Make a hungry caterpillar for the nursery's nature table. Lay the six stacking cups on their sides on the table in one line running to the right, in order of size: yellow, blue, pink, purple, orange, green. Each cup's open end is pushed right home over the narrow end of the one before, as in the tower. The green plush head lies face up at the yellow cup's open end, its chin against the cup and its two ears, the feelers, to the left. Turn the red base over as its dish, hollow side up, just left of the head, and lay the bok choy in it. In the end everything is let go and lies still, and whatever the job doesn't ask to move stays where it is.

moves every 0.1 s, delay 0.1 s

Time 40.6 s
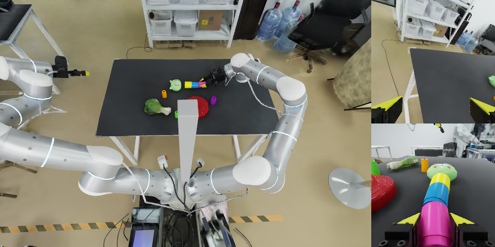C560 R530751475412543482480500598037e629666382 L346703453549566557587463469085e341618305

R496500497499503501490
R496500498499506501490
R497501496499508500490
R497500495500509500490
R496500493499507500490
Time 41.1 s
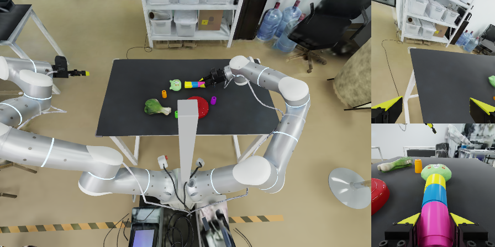C560 R529750476410543491490499600037e631665380 L346703453549566557587463469085e341618305

R495500493499506500490
R495500496499503500490
R493500495
R495500498
R497501498
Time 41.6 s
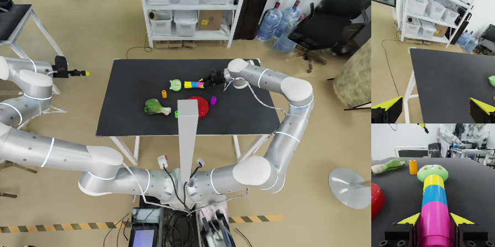C560 R527750475410543497497500600037e632662379 L346703453549566557587463469085e341618305

R498501499
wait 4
R499500499500500500521
R500500499500500500521
R500500499500500500517
hold
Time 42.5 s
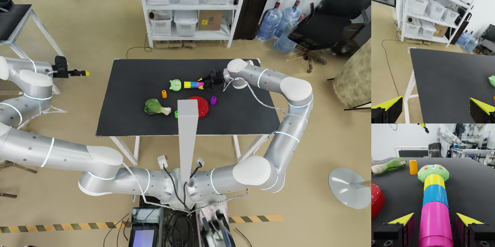C560 R526751474410543497497500600055e632662379 L346703453549566557587463469085e341618305

hold
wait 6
R502494500
R504488500
R507476499500500498500
R510467497500500496500
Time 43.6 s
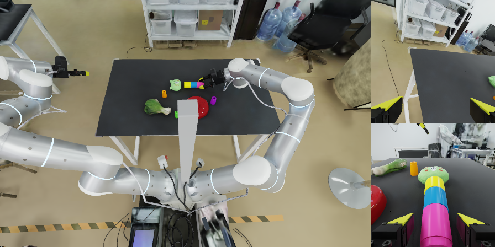C560 R528748474410543497497501600056e632659377 L346703453549566557587463469085e341618305

R510471489502499486500
R510481482502499476500
R503487471502498471500
R501492467502497468500
R503496464501496467500
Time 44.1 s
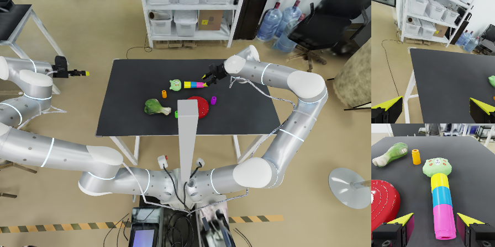C560 R533739469430572500500500600056e628639370 L346703453549566557587463469085e341618305

R504496465500497467500
R506496467501498467500
R506496468501497466500
R506496468500497466500
R505494471501497467500
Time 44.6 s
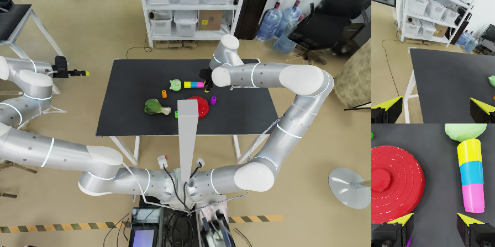C560 R538737453483599499499501600056e610618361 L346703453549566557587463469085e341618305

R504494472501497468500
R503495473500497468500
R501496478501498473500
R499496484501498478500
R501498489500498485500
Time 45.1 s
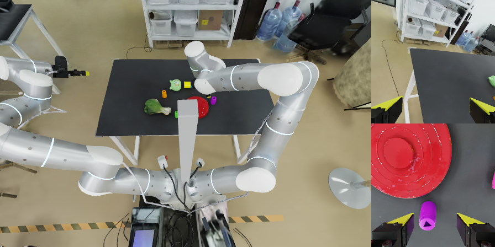C560 R541735441535594500498500600056e588608356 L346703453549566557587463469085e341618305

R499499495501499491500
R500499499501500496500
hold
hold
hold
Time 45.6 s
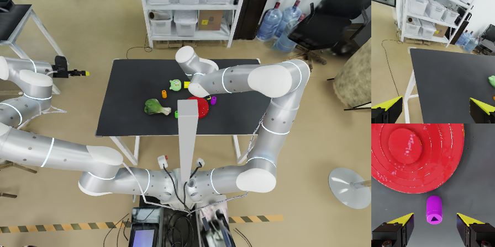C560 R541734438545590501497500600056e580607356 L346703453549566557587463469085e341618305

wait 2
R503505500
R506510500
R511519498
R515526497
R517529496
R518529496
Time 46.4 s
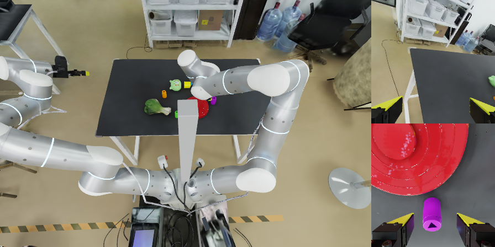C560 R544741439544590503496499600056e580608357 L346703453549566557587463469085e341618305

R515525497
R513521497
R509515498
R506510498
R503506498
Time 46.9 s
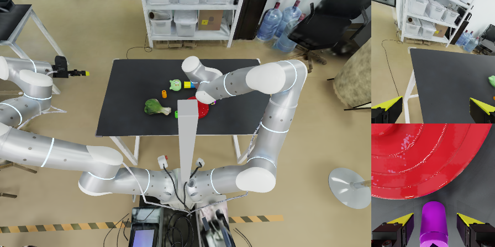C560 R550750439545589502497499600056e581611361 L346703453549566557587463469085e341618305

R501503499
R501502499
hold
hold
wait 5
R500500500500500500460
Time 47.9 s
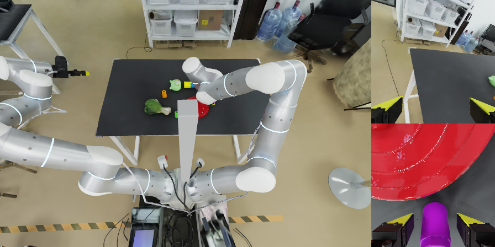C560 R550751438545589502497500600056e581611361 L346703453549566557587463469085e341618305

R500500500500500500460
R500500500500500500460
R500500500500500500467
R500500500500500500467
R500500500500500500467
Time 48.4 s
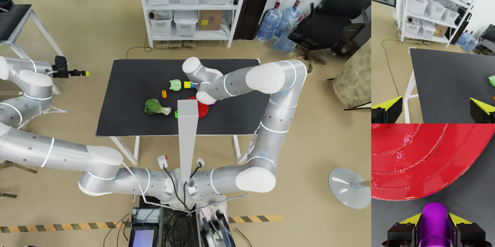C560 R550751438545589502497500600033e581611361 L346703453549566557587463469085e341618305

R500492500
R500484500
R498472504500499504490
R496463508500499507490
R495471519499499519490
R494484527498498530490
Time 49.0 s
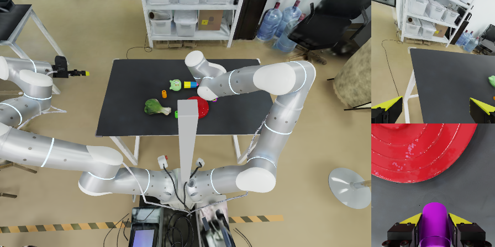C560 R550742440538592500494502600033e588609358 L346703453549566557587463469085e341618305

R504495531496500534490
R507500532495500535490
R505500534496500536490
R504498536496500536490
R503497537496500536490
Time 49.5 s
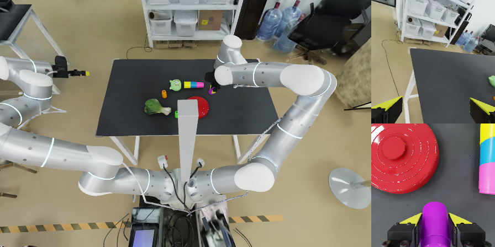C560 R548741453478597491484505599033e614619361 L346703453549566557587463469085e341618305

R503497539496500536490
R503498540495500535490
R504499541495500535490
R503502541496501533490
R504506539496501530490
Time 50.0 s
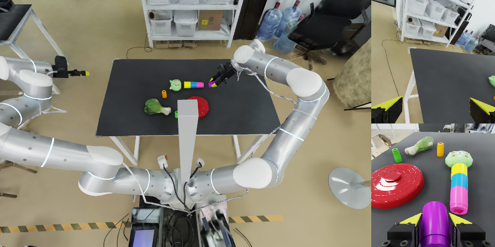C560 R547739467426564479476503597033e627642372 L346703453549566557587463469085e341618305

R498514528498501520490
R494522521499502511490
R487519507499500505490
R486517502
R489510500
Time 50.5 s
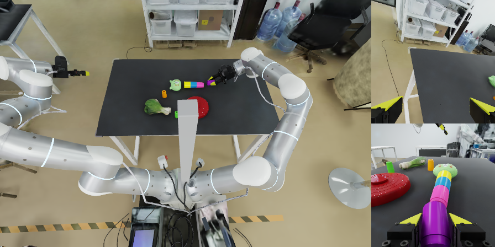C560 R546747476413544478476501597033e628661381 L346703453549566557587463469085e341618305

R492506500
R495502500
R497499500
R498498501
R498497501
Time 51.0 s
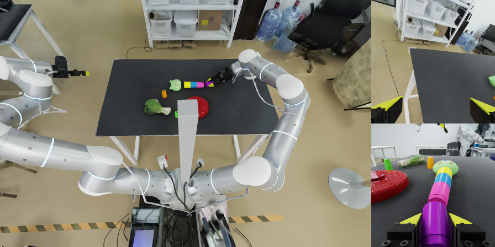C560 R544750476413544478476501597033e627663382 L346703453549566557587463469085e341618305

R498497501
R498497501
R498498500
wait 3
R498503501
R496506502
R494507501
R493506501
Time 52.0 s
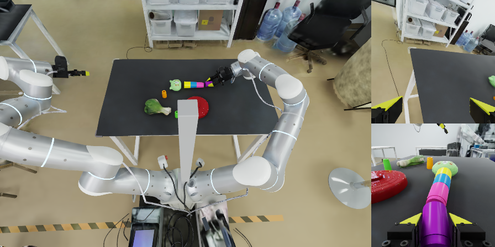C560 R543751477413543478476500597033e627664383 L346703453549566557587463469085e341618305

R493503500
R493501499
R493501496
R494501493
R495501494
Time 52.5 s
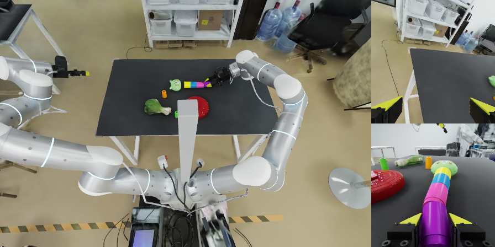C560 R540751476412543478476500597033e626664383 L346703453549566557587463469085e341618305

R497501496
R498501498500504500490
R499501498500507500490
R500501495499509500490
R500501496499510500490
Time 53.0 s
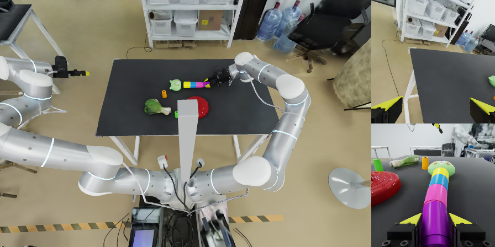C560 R538752476411543485483499599033e628661381 L346703453549566557587463469085e341618305

R499501495499509500490
R497501495499508499490
R495501494499504499490
R494501494
R498501498
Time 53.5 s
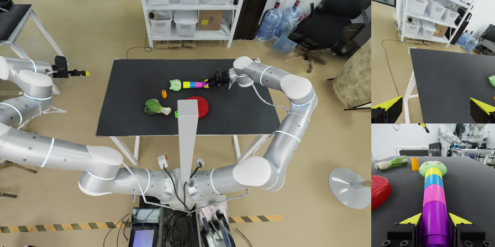C560 R536752475410543497496500600033e631657378 L346703453549566557587463469085e341618305

hold
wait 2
R501501500500500500521
R501501500500500500521
R501501500500500500517
hold
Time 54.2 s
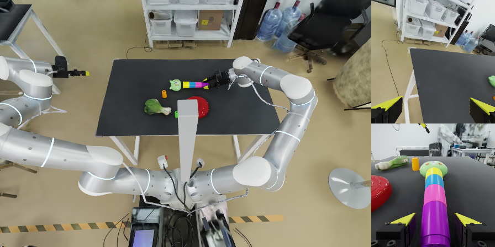C560 R536752475410543497496500600051e631657378 L346703453549566557587463469085e341618305

hold
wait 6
R502493500
R504487500
R504473500501501498500
R501462499501500495500
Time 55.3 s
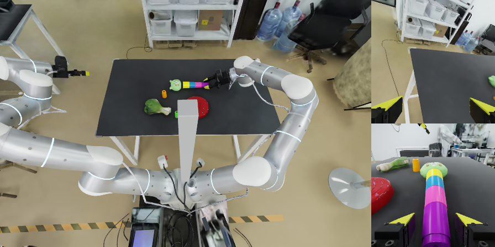C560 R537749475410543497497501600053e630654377 L346703453549566557587463469085e341618305

R478461494502499485500
R457466490502499476500
R433473476502495472500
R427481473502495469500
R428492473502495467500
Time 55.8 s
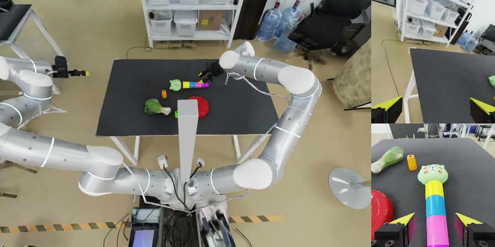C560 R523736473430572499501502600053e615635373 L346703453549566557587463469085e341618305

R428498474502495466500
R429501476502495466500
R430501478502495466500
R430499482502496466500
R428497485503496466500
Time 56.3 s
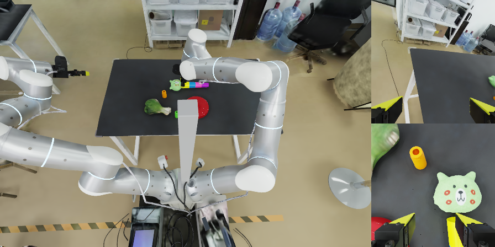C560 R493735460483598497500503600053e570621370 L346703453549566557587463469085e341618305

R427496488504496468500
R426497489504496470500
R434499492504497475500
R440501494503498480500
R457501496502498488500
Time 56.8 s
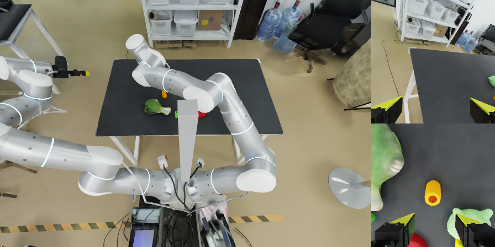C560 R466734452537593498498502600053e524638364 L346703453549566557587463469085e341618305

R466502500503498494500
R484500501502499498500
R491501503
R499499501
hold
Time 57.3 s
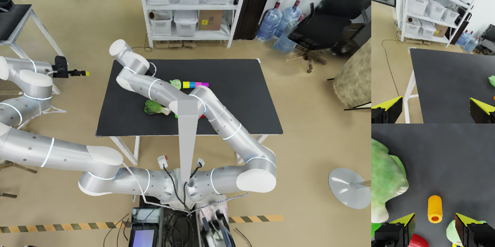C560 R456735451545589501496500600053e511654362 L346703453549566557587463469085e341618305

hold
R499499501
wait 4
R502505500
R505510500
R511518499
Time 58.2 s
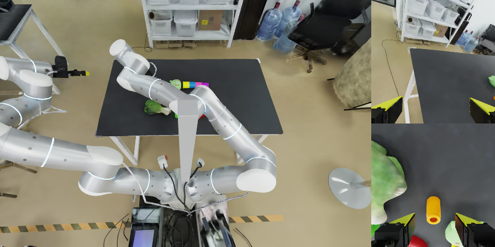C560 R456736452544590502496500600053e512654362 L346703453549566557587463469085e341618305

R514523499
R517525499
R518525499
R516522499
R515519499
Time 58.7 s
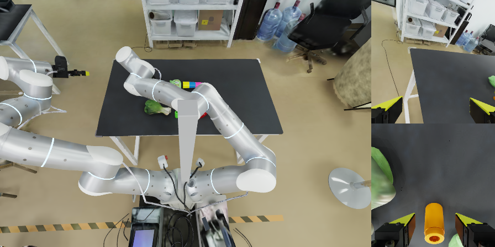C560 R461746452544590502496500600053e514650363 L346703453549566557587463469085e341618305

R511512500
R509507501
R505503502
R503501501
R502500501
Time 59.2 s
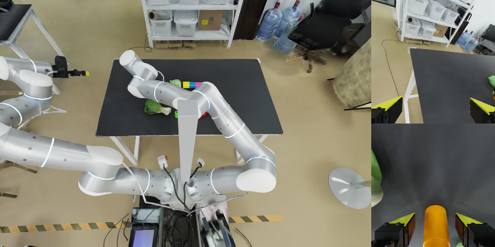C560 R464751451545589502496500600053e515650364 L346703453549566557587463469085e341618305

R502500501
R502500501
R502500501
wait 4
R500500500500500500460
R500500500500500500460
R500500500500500500461
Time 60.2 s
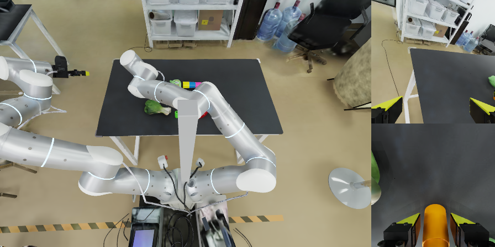C560 R464751452545589502496500600034e515650364 L346703453549566557587463469085e341618305

R500500500500500500471
R500500500500500500471
R500500500500500500471
R500493500
R500485500
R504470502500500502490
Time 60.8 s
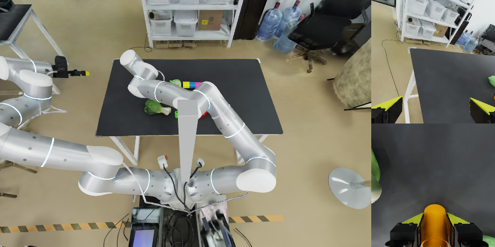C560 R465750452545589501497500600029e517648364 L346703453549566557587463469085e341618305

R506459503500499505490
R524459507498499514490
R539464510497498521490
R562473510495499524490
R569481510494499526490
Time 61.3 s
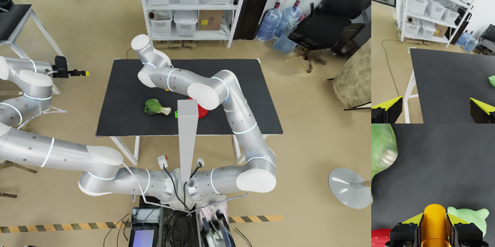C560 R473734457524597502492500600029e535631365 L346703453549566557587463469085e341618305

R573491508493499527490
R571495510493499528490
R571499510493499529490
R569499512494499529490
R569500514494500529490
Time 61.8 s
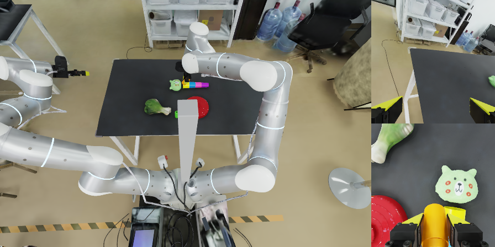C560 R505730464476597492482504598029e582621371 L346703453549566557587463469085e341618305

R566498516494500530490
R566500518494500529490
R566502522495501529490
R565509523495501528490
R565516524495501527490
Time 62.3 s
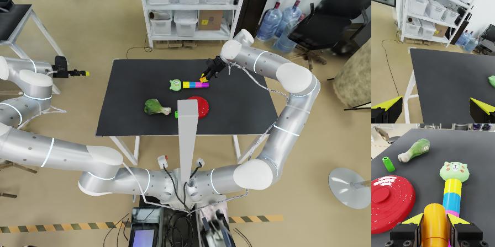C560 R535731469433571479473504596029e617637374 L346703453549566557587463469085e341618305

R556524523496502523490
R547530522497502520490
R524530514498501513490
R507530511498502507490
R491521503499500504490
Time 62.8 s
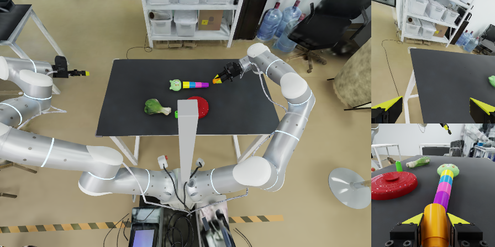C560 R556743477414545475473501596029e629660380 L346703453549566557587463469085e341618305

R487517501
R490510500
R492506500
R495502501
R496499501
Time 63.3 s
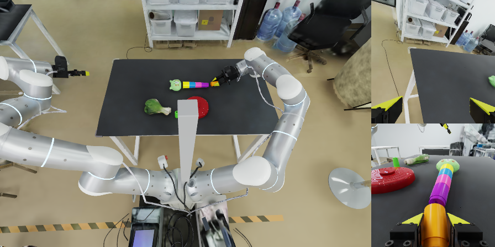C560 R554750477413543475473501596029e627665383 L346703453549566557587463469085e341618305

R497498501
R497498500
R497498500
R497498500
R498499500
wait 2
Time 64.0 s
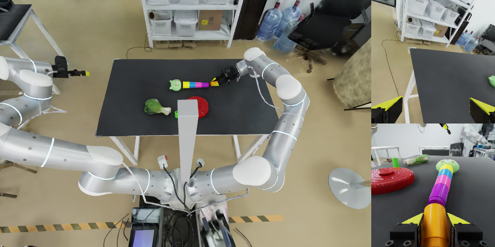C560 R553750477413543475472500596029e627665383 L346703453549566557587463469085e341618305

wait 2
R497502500
R493505500500501501490
R491506500
R491506497
R491503498
R492501498
R493501496
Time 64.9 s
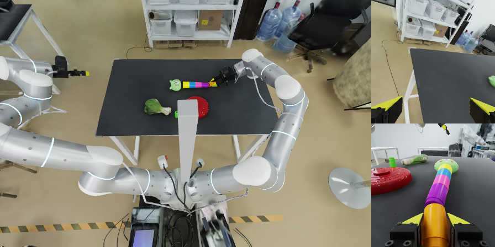C560 R550752477412542476474500596029e627666383 L346703453549566557587463469085e341618305

R493501493
R496501494
R498501496
R498501498
R498501498500504499490
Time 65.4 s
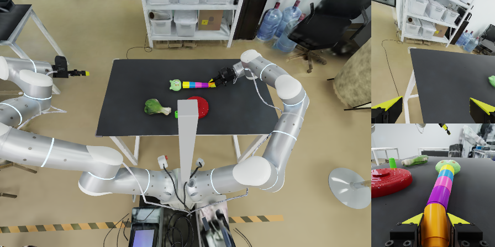C560 R547752476412542476473500596029e627664383 L346703453549566557587463469085e341618305

R498501498500508499490
R499501495499510500490
R500501495499512500490
R499501494499511500490
R498501493499509499490
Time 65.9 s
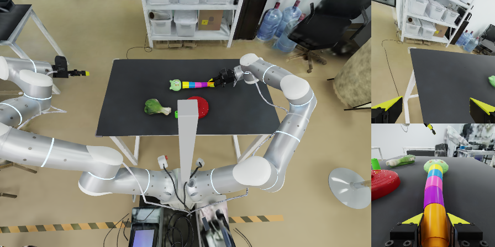C560 R546752477410542492491499600029e631659379 L346703453549566557587463469085e341618305

R496501494499504499490
R495501494
R498501498
hold
hold
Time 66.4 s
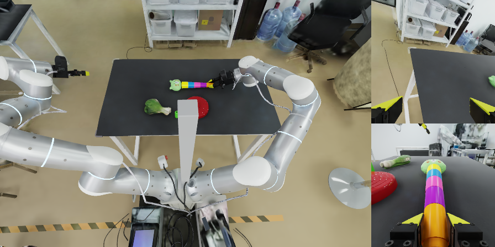C560 R544752475409542497496500600029e633656376 L346703453549566557587463469085e341618305

hold
hold
R501501500500500500521
R501501500500500500521
R501501500500500500517
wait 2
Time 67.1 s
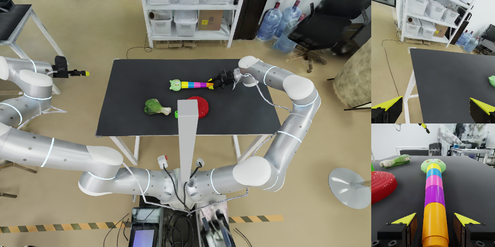C560 R545752475410543497496500600048e633656376 L346703453549566557587463469085e341618305

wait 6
R502492500
R504485500
R504472498500501497500
R501463495500501495500
R480466479500501485500
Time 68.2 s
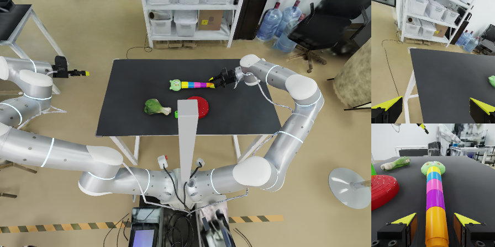C560 R546746475411545497498502600049e632651374 L346703453549566557587463469085e341618305

R463477465499502474500
R440482445497499471500
R435488439497498469500
R439495438497498468500
R442498440497498467500
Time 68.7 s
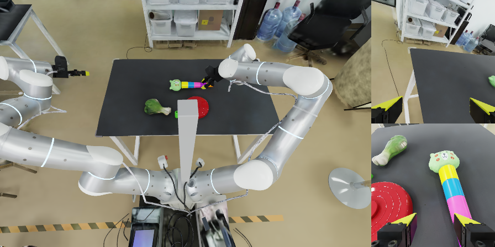C560 R528738459440580501509506599049e615625365 L346703453549566557587463469085e341618305

R444499444497499466500
R445499447497499466500
R446497450498499466500
R444495454498499466500
R442492458499499468500
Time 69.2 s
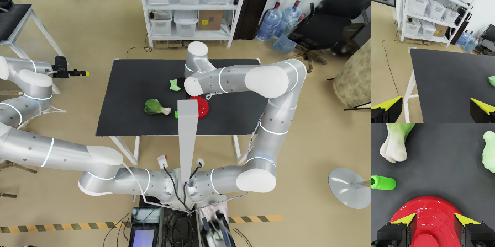C560 R504738431495600493519508598049e573607354 L346703453549566557587463469085e341618305

R440491462500499470500
R445492467500499475500
R450495474500499481500
R465497484500499488500
R476499491500499493500
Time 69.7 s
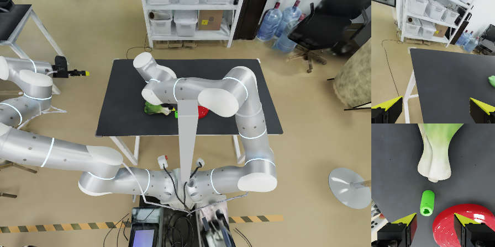C560 R484735413540591489523501597049e537611345 L346703453549566557587463469085e341618305

R488499496500500497500
R493500500
R497499500
hold
hold
